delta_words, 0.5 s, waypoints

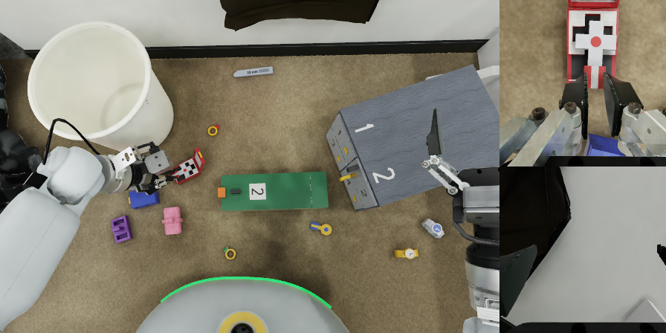R 250 386 150, -10 -18 98, 79 -61 -3, 100. L -260 818 139, 31 94 15, 44 0 -90, 17. Camera 860, -7 98 19, 100 7 0

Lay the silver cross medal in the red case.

L right 1 up 2 away 3 tipaway 0 close 14
